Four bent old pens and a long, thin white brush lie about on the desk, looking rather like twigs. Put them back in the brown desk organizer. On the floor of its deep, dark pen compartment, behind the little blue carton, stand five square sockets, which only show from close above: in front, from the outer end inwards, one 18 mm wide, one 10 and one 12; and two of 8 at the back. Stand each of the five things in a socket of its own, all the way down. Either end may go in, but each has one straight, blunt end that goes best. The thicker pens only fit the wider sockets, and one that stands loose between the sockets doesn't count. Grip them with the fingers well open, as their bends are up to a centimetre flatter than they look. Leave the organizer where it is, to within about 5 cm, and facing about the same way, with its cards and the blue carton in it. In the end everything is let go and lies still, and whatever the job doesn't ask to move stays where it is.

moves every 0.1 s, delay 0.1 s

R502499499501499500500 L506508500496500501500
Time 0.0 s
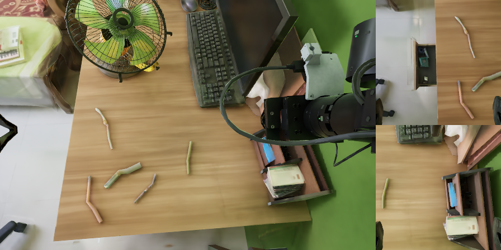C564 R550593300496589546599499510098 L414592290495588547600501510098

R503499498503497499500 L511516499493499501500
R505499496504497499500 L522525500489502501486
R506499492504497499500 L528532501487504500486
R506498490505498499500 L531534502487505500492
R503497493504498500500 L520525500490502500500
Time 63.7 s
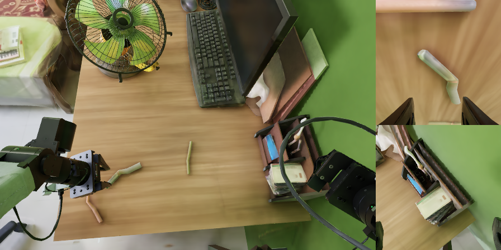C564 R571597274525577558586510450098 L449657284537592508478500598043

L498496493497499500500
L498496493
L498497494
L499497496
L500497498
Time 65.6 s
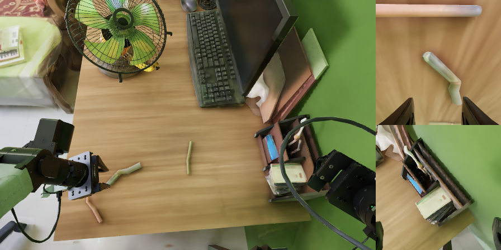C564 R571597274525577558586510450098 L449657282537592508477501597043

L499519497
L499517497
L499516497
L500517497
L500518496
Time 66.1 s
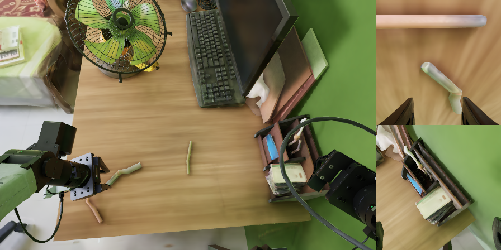C564 R571597274525577558586510450098 L449660283537592508476501597043

L500519495
L500517496
L500516496
L500514496
L500514496
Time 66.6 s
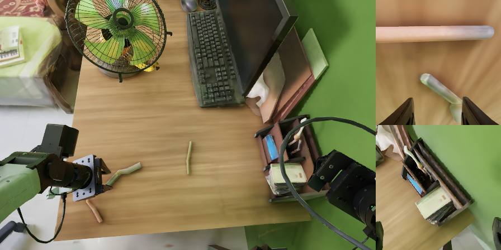C564 R571597274525577558586510450098 L449663283537592508476501597043

L500513495
L500513495
L500513494
L500513493
L500513493
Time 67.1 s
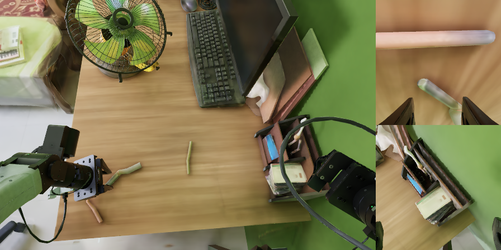C564 R571597274525577558586510450098 L449665283537592508476501597043

L500513493
L499513493
L499513493
L499513493
L500513493
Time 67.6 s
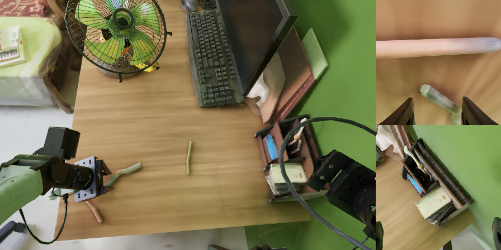C564 R571597274525577558586510450098 L448666282537592508476501597043

L500513493
L500513493
L500513493
L500513493
L500513492498501500471
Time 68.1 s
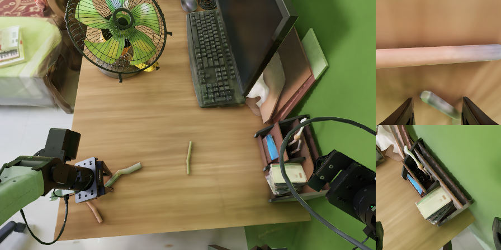C564 R571597274525577558586510450098 L448667282537592508476501597043

L499513492498501500471
L499513493498501501479
L497513493498501502494
L497513493
L497513493498501502500
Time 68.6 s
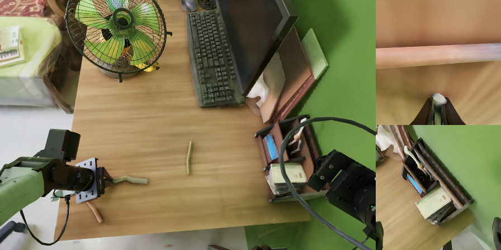C564 R571597274525577558586510450098 L449667282539592509476501597010

L497513493498501502500
L500500500500500500500
hold
L499500500
hold
L499501500500500501505
L499501500500500501505
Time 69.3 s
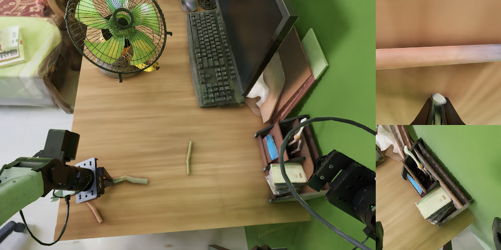C564 R571597274525577558586510450098 L449667282540591509476501597010

L499501500500500501488
L499501500500500501486
L499501500500500501493
L499501500500500501494
L499501500500500500494
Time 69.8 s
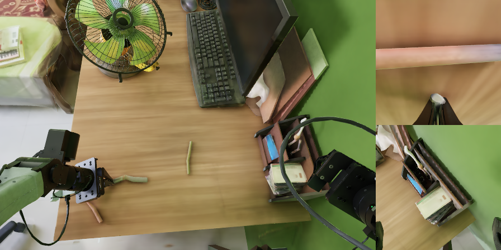C564 R571597274525577558586510450098 L449667282540591509476501597007

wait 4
L500496500
L500492500
L500485499
L500478500
L503478505504504502494
L507481509507507504494
L517483512511513506494
L526481514514518507494
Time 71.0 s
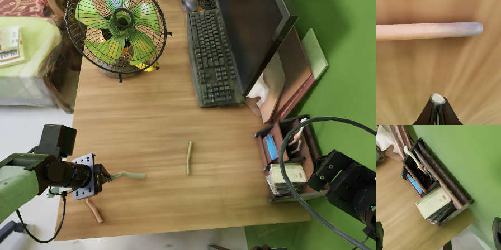C564 R571597274525577558586510450098 L449662284537592511478497598007

L532476518517520507494
L533474522519520506494
L533473524520520506494
L533473524521520506494
L534473524522520506494
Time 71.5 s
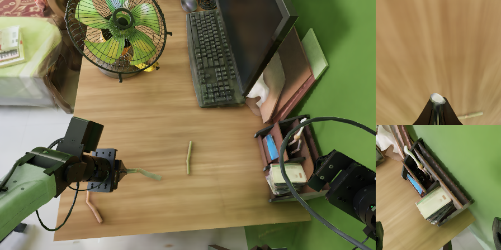C564 R571597274525577558586510450098 L461656289533593517505481598007

L535472524522520506494
L536472524522520506494
L537471525523519506494
L538473524523519506494
L538474523522519507494
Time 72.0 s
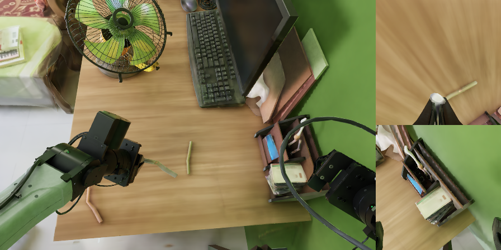C564 R571597274525577558586510450098 L474648295531590529531461587006

L539473523523519507494
L540471524523519506494
L541470523524519506494
L542470523524519506494
L543469522525519506494
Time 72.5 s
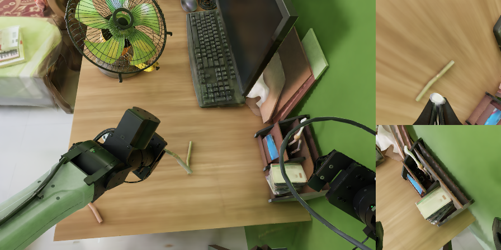C564 R571597274525577558586510450098 L487641301532586541554448566006

L543469522525519506494
L544467521525519506494
L545466521525518506494
L546465520526518506494
L546465519526518506494
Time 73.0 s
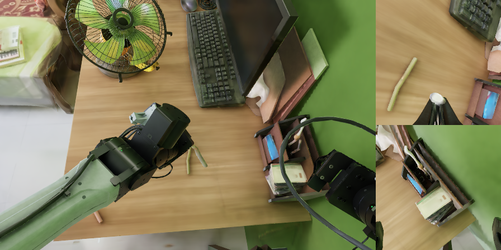C564 R571597274525577558586510450098 L502634307535578552573443538006

L546465518526518505494
L547464518527518505494
L548463517527518505494
L549461516527518505494
L550461515527518504494
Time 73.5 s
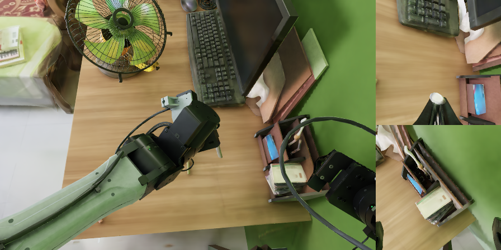C564 R571597274525577558586510450098 L517627312540568561584446506006

L549460514528517504494
L549461513528517504494
L549461512528517504494
L550460511528517503494
L549459510528517503494
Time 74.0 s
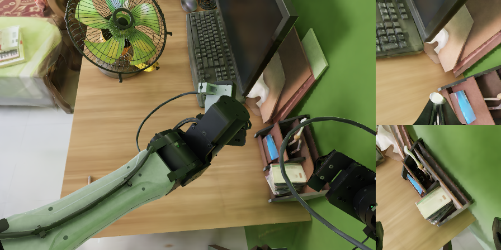C564 R571597274525577558586510450098 L532620316548556567586457474006

L549460509528516503494
L549462508528515504494
L550468506523512502494
L547474504517509500494
L542479502513506498494
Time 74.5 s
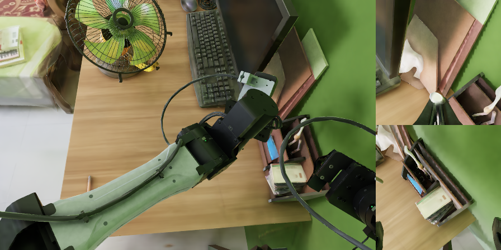C564 R571597274525577558586510450098 L548613320556545570583474450006

L535482501510504497494
L524484500507502497494
L521485499506502496494
L519486497505502496494
L520486497505502496494
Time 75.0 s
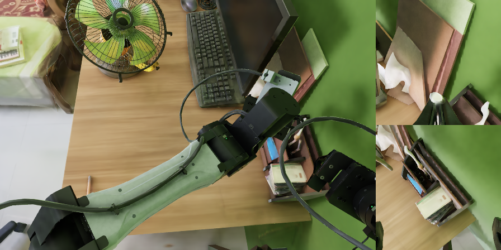C564 R571597274525577558586510450098 L557611322559540570581478445006

L521488495505502496494
L520489495504502496494
L519489495504502496494
L519488496504502496494
L517488496504502496494
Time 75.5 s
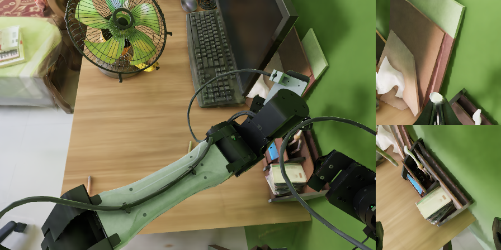C564 R571597274525577558586510450098 L561611322560539570580478444006

L514488496504501496494
L511489496504501496494
L510489496504501496494
L510488496503501496494
L510488496503501496494
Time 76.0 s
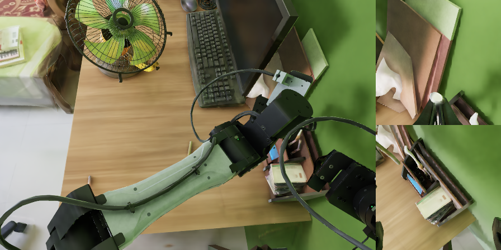C564 R571597274525577558586510450098 L563611322560538570580478444006

L510489497503501496494
L507490498503501497494
L503493501502501498494
L501496502
L500497502
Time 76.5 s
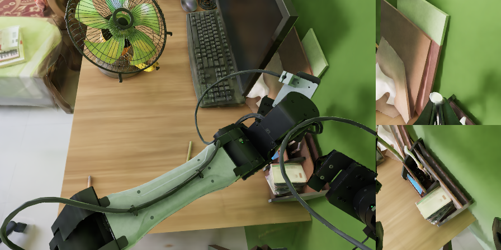C564 R571597274525577558586510450098 L565609321562535570578477442006

hold
hold
L499502501
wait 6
L505508496
L511514493
L510523495
L508528495
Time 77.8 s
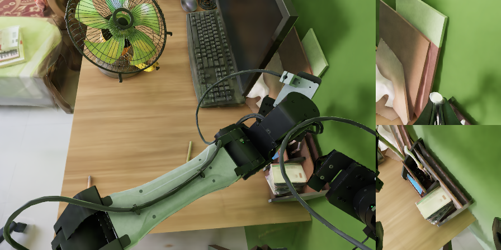C564 R571597274525577558586510450098 L567610321562535570578477442006

L504524496
L500521498
L499518500
L498517501
L498517501
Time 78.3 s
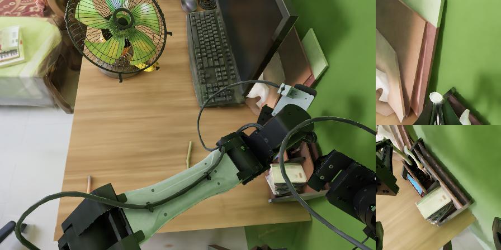C564 R571597274525577558586510450098 L568617320563535570578477441006

L498517502
L497516502
L497516501
L497516499
L498514499
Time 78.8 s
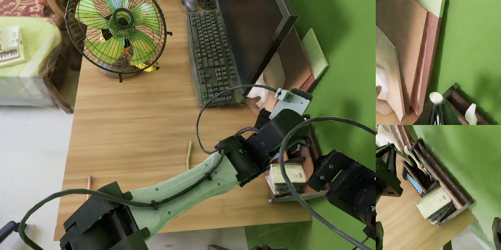C564 R571597274525577558586510450098 L568621320563534570577477441006

L498511499
L497510500
L497509500
L497509500
L497509500
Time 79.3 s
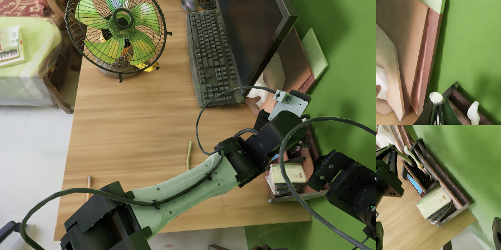C564 R571597274525577558586510450098 L568622320563533570577477441006

L497508500
L497505500
L498502501
hold
L499498501
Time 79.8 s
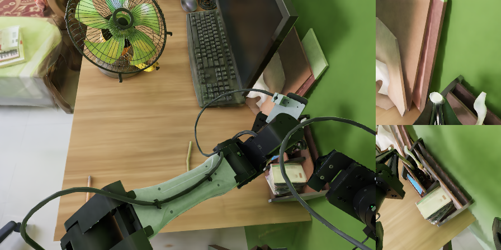C564 R571597274525577558586510450098 L568625320563535570578478441006

L500498500
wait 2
L501500500
L501502500
L502504501
L502506501
L502508501
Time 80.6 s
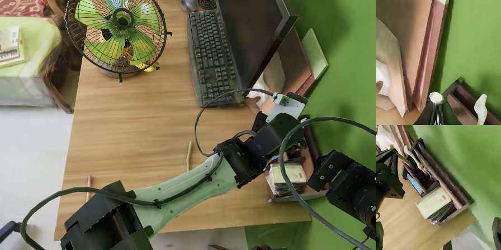C564 R571597274525577558586510450098 L568624320562534570578477442006

L502509500
L501508500
L501508500
L501509500
L501511500
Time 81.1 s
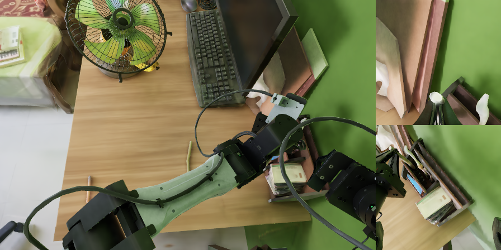C564 R571597274525577558586510450098 L568625320563534570578477442006

L500512500
L500513500
L500514500
L500514500
L500514499
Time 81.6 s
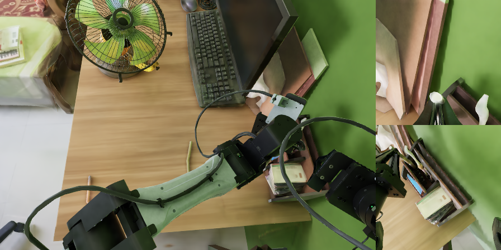C564 R571597274525577558586510450098 L568625320563533571578476442006

L500514499
L500514499
L500514500
L499513500
L499512499499500503494
